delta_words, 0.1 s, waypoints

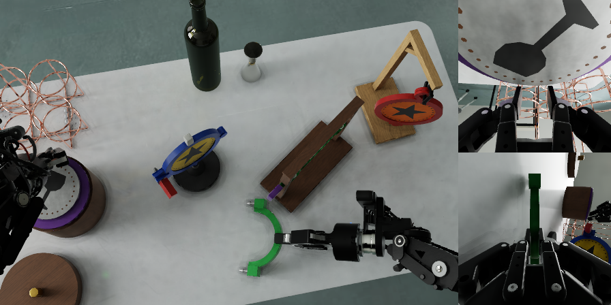R 111 972 109, -91 41 9, -41 -91 4, 13. L -379 879 264, -16 84 52, -95 0 -30, 36. Camera 1011, 0 96 30, 100 0 0

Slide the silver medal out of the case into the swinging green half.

R right 0 tipaway 0 close 13 L right 6 down 2 near 24 tipaway 0 close 1
